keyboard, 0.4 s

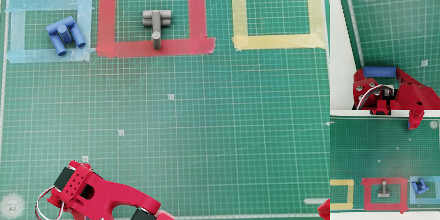R -141 853 86, -1 100 1, 8 -1 100, 48. Camera 871, -1 96 26, 100 1 0

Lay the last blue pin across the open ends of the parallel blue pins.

> r16 w19 i1 e7 j2 x11
